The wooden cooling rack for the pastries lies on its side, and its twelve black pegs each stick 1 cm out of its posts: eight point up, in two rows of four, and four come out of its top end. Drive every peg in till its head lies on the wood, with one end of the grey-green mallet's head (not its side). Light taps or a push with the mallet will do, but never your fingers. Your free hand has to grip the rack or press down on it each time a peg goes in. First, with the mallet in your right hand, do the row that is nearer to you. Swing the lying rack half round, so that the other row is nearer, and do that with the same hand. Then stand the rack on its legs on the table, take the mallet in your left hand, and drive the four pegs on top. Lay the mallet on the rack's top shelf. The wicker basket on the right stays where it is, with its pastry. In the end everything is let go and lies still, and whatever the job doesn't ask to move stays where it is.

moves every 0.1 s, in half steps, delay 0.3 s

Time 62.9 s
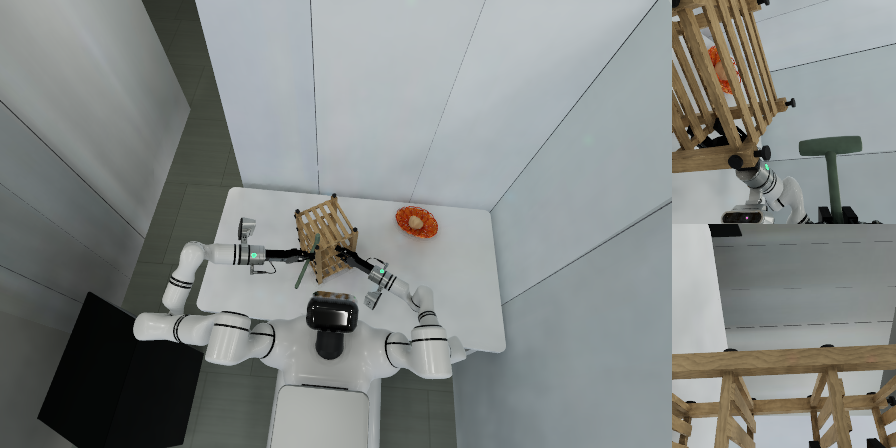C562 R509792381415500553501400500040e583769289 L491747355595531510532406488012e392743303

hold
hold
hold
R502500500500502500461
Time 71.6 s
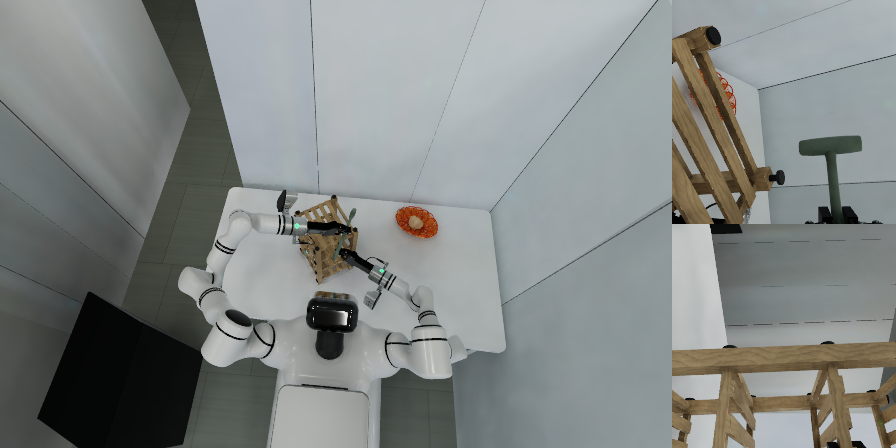C562 R509792381416500554500400500012e584769289 L519748378593536511538408485012e414746333

L510520479
L510520479
L507514485
L501520492
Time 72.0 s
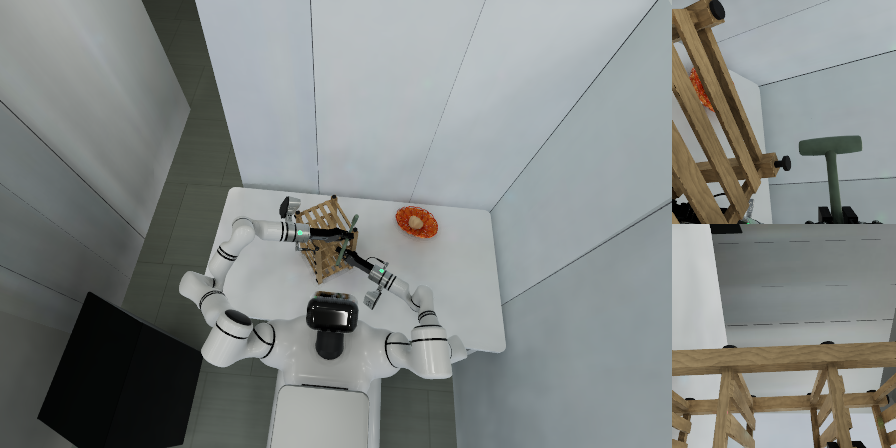C562 R509792381416500554500400500012e584769289 L521752373593536511538409485012e414749331

L498526498
L496530498
L496530500e511520485
L496522500e509514491
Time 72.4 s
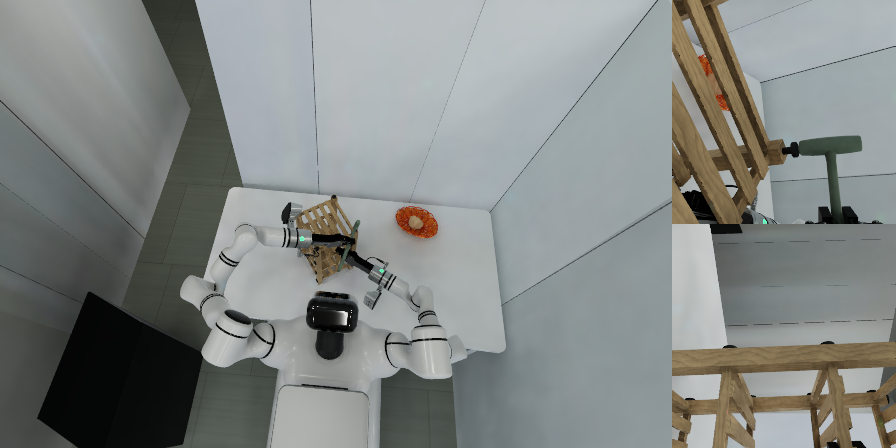C562 R509792381416500554500400500012e584769289 L522755371593536511537408485012e414752328

L496512500
L498486500
L500462500
L504446500
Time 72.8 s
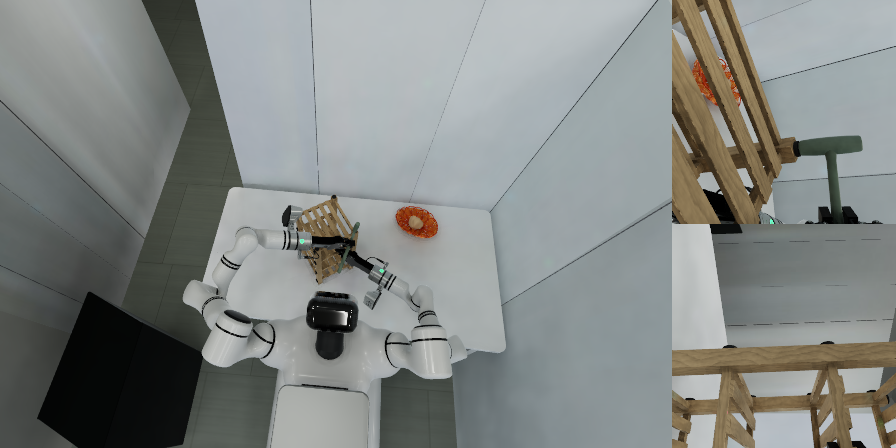C562 R509792381416500554500400500012e584769289 L522758371593535511536408485012e415754326

L502446500
L500470498
L500492498
hold
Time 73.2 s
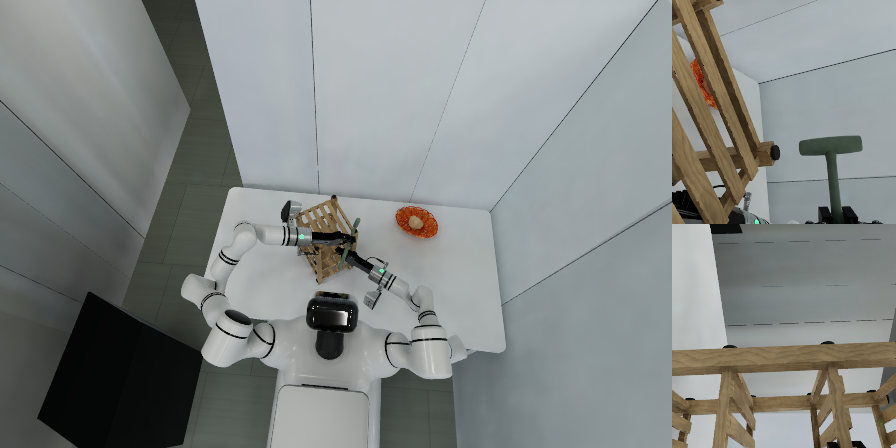C562 R509792381416500554500400500012e584769289 L522750371593536511537408487012e415750330

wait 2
R500500500500500500529 L493504507499498510490
R500500500500500500529 L485504515500494518490
R500500500500500500524 L482502524505492526490
R500500500500500500506 L480504524507492531490
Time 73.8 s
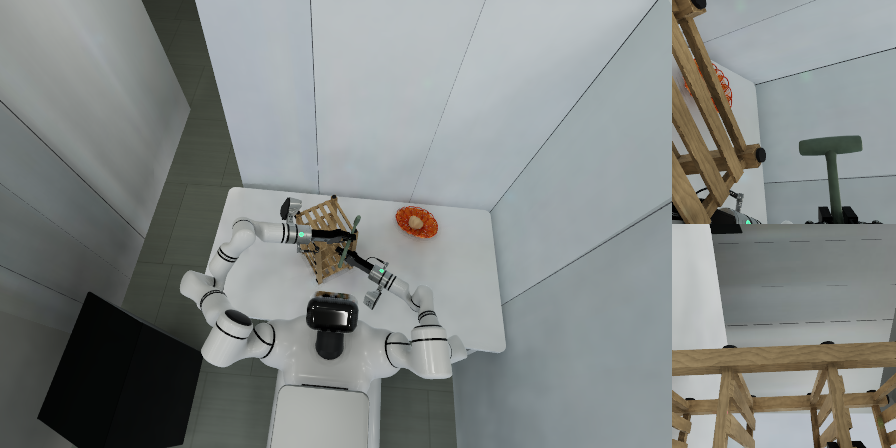C562 R509792381416500554500400500014e584769289 L522748371592537511539409487012e414747332

L480502524507492533490
L480502522507492533490
Re512494503 L480500524507492533490
R502500498e514494503 L480500524507490533490
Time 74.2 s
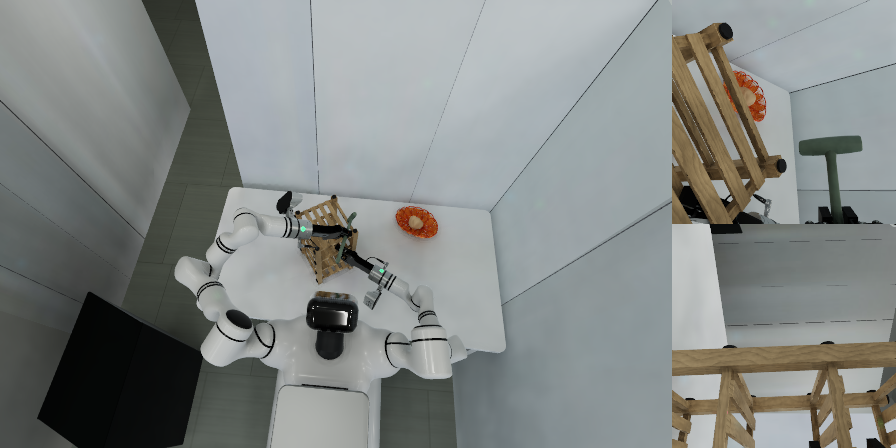C562 R509792381416500554500400500039e584769289 L518749375583554517556418489012e413736339

R506502499 L482500524507490533490
R506502497 L482500524505492534490
R509500493 L480500526505492534490
R517500490 L482500524507490533490
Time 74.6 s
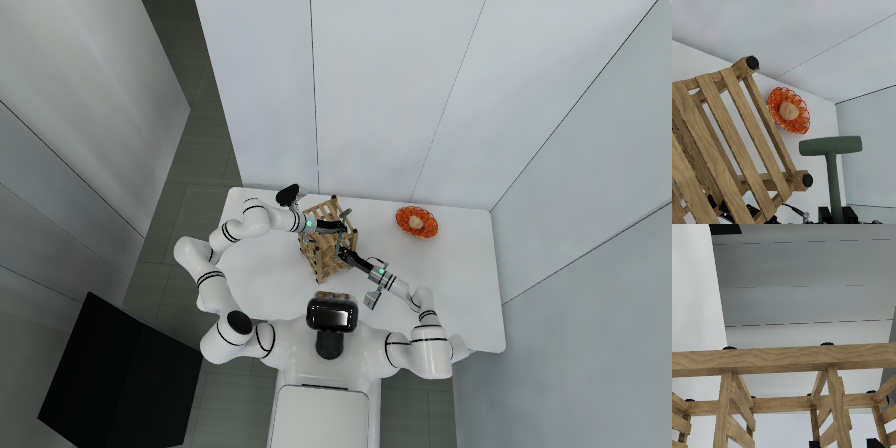C562 R509792381416500554500400500039e585768289 L514750380566571524574434491012e417721347

R521500488 L484500522507490533490
R521500488 L484500522505492534490
R525500488 L484504522505492532490
R527500485 L486506517505492532490
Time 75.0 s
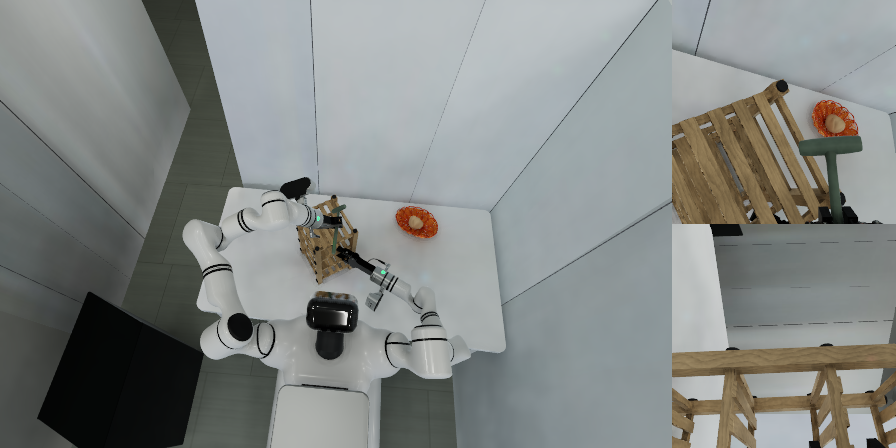C562 R511792380415500553500400500039e586768288 L509751384545584530589454496012e427708353

R517500490 L493504509502496520490
R517498490 L495504511502496518490
R523496488 L485512515503490528490
R519500492 L495506509504496520490
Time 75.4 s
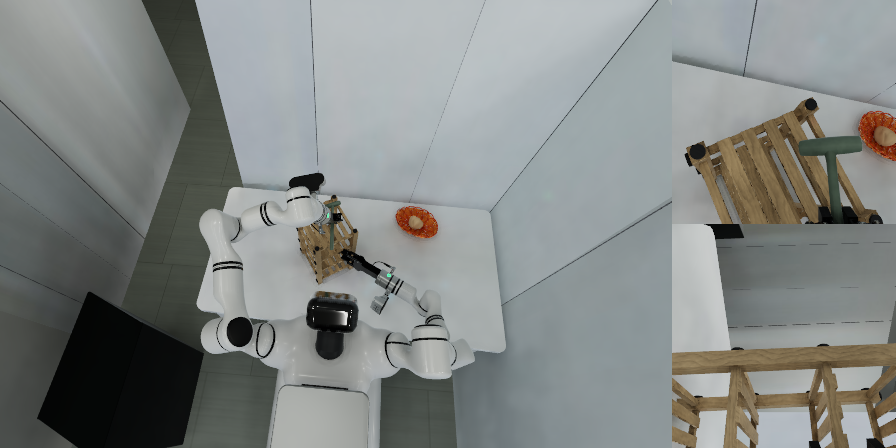C562 R515793377415500553500400500039e588767286 L506753389523591535597475500012e439699354

R517500492 L499506506504498518490
R519500488 L487514513503492526490
R519500490 L495510507502496520490
R517500492 L498510504502496518490
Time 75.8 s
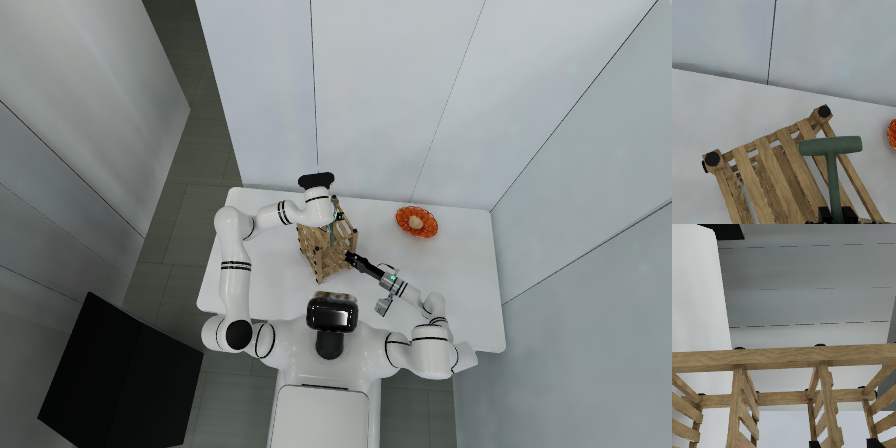C562 R518792375415500553500400500039e590766284 L503754391508592538599489505012e448695354

R519498490 L491514509502494522490
R517500490 L495512507502496522490
R517500492 L496512504502496516490
R516498494 L496512504501498510490
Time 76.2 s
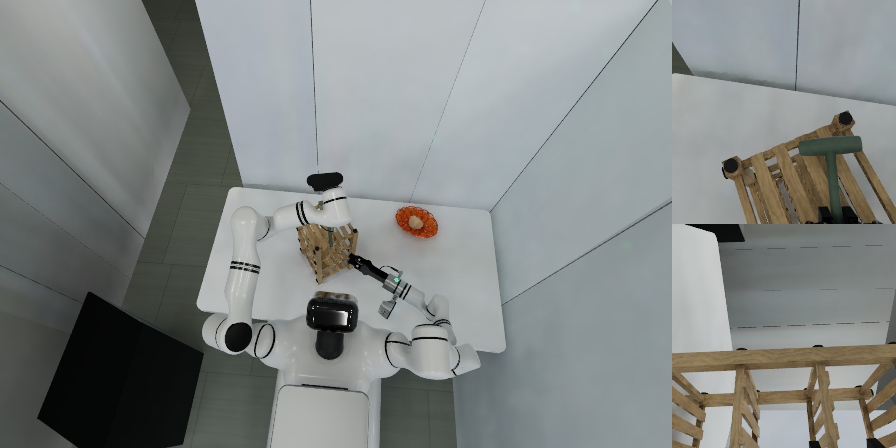C562 R521792373415500553500400500039e591766282 L501757393492592539599504510012e458694353

R516500494 L494512505501498508490
R514500495 L494512505501498508490
R512500495 L498512502
R508498497 L498512502
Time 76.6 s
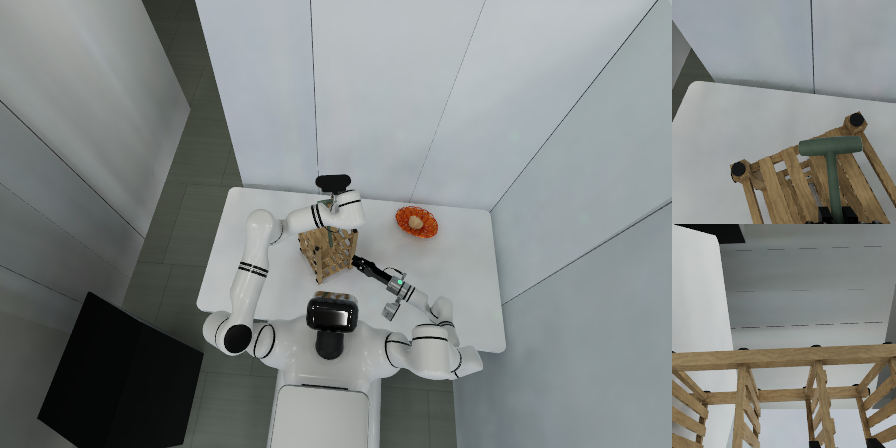C562 R524792371415500553500400500039e592765281 L500759395482590539598514513012e465695351

R508498497 L498510502
R508498499 L496512502
R508498499 L498512502
R506498499 L498512502
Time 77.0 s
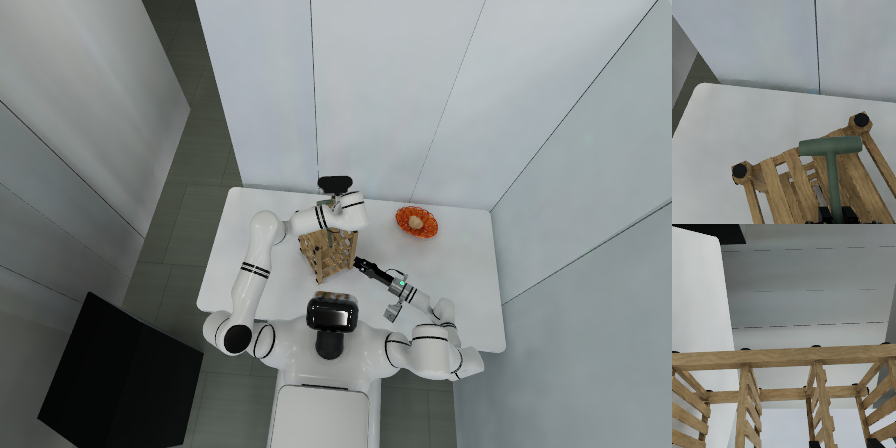C562 R526793370415500553500400500039e593765280 L500761395479589540598517513012e467696351

R506498499 L498512500
R506498497 L498512500
R506498497 L498512500
R506498499 L500512500
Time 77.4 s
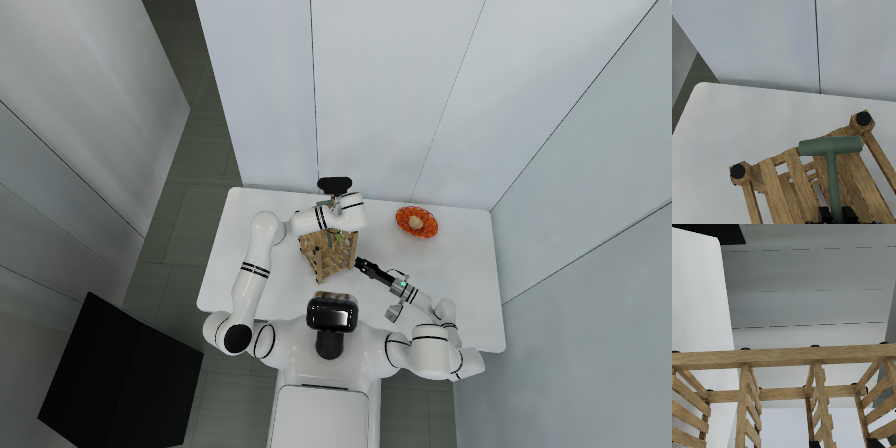C562 R526792370415500553500400500039e593764280 L499763395479589540598517513012e467697351

R506498499 L498512500
R504498500 L498512500
L498508500
L500504500
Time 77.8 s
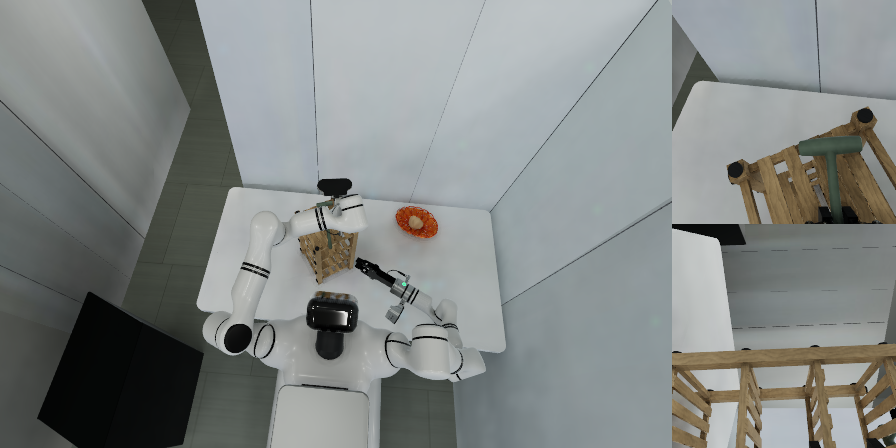C562 R527792369415500553500400500039e593764280 L499765395479589540598517513012e466698351

hold
hold
hold
L498502500500500500517
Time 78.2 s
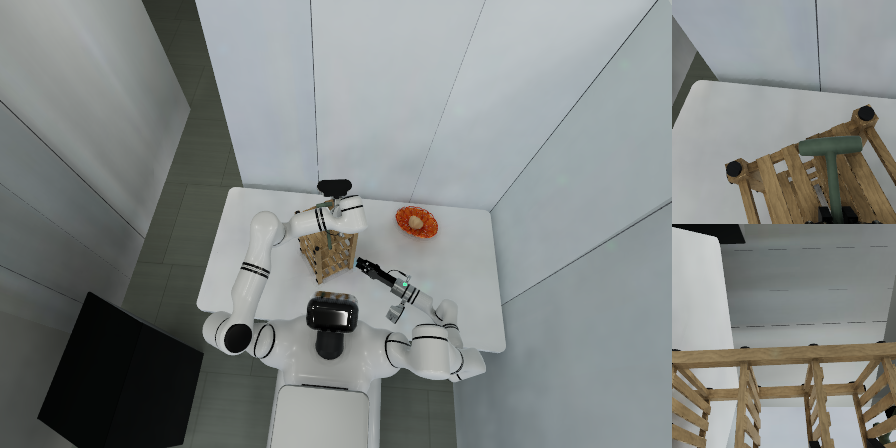C562 R528792369416500554500400500039e594764280 L499765395479589540598517513012e466698351

L498500500500500500517
L500498500500500500514
L504498500500500500505
L506484495
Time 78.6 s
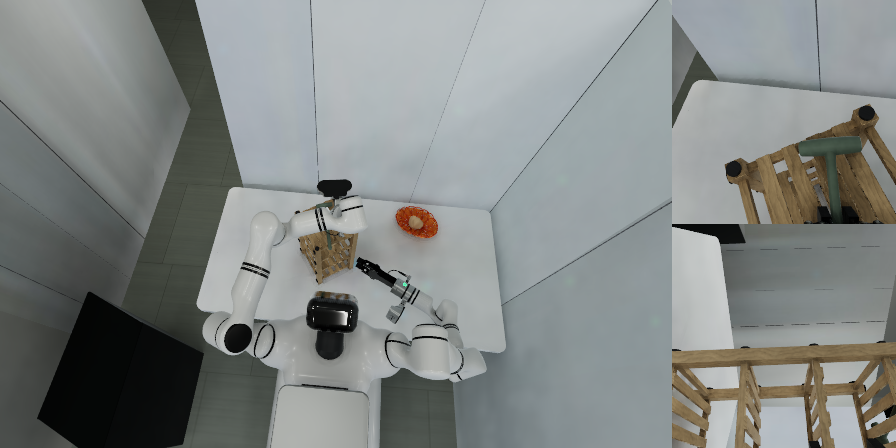C562 R528792369416500554500400500039e594764280 L499766395479589540598517513019e466698351

L507468489
L509442487
L511428485
L510426483
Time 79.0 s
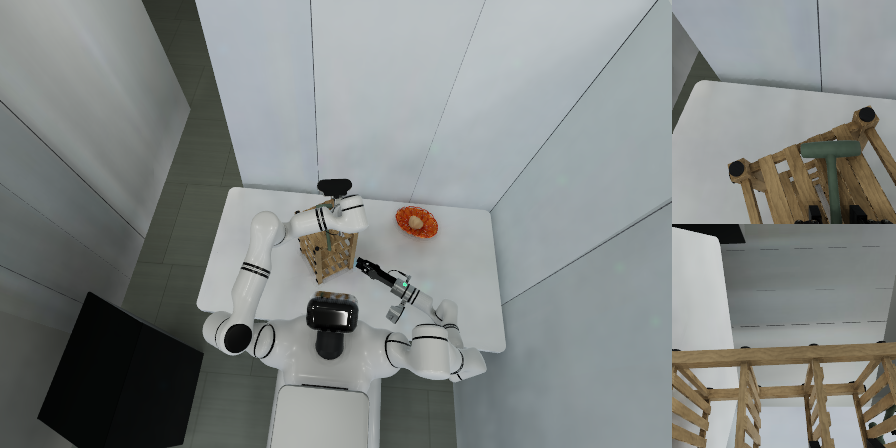C562 R528792369416500554500400500039e594764280 L499764395479589540598518513028e467697351

L510432483
L509450489
L507464491
L503482494
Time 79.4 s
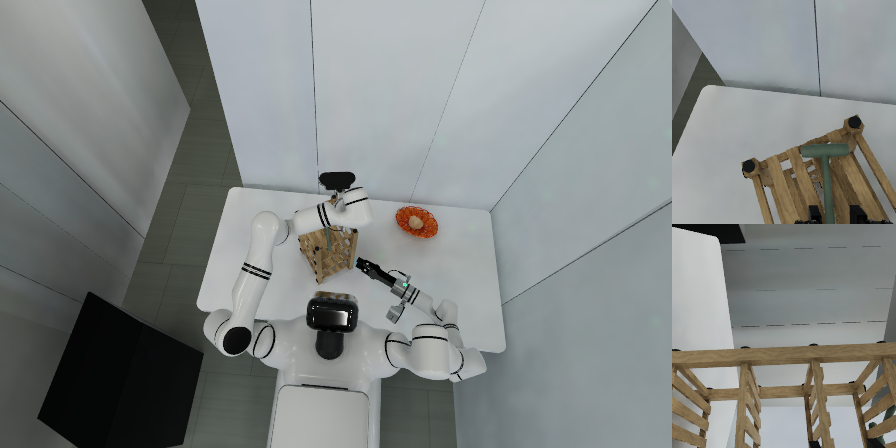C562 R528792369416500554500400500039e594764280 L501751392478589539598518513028e470690348

L502492498
hold
hold
hold
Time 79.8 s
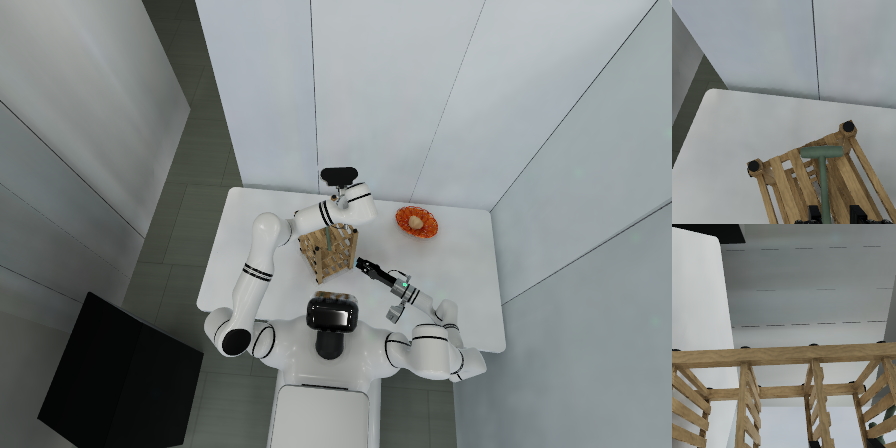C562 R528792369416500554500400500039e594764280 L502745391479589540598517513028e471686346

hold
hold
hold
hold
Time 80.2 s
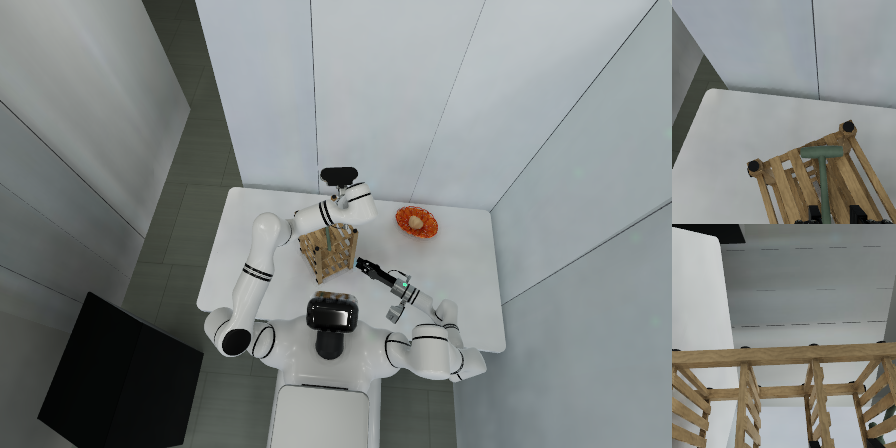C562 R528792369416500554500400500039e594764280 L502745391479589540598517513028e471686346

hold
hold
hold
hold
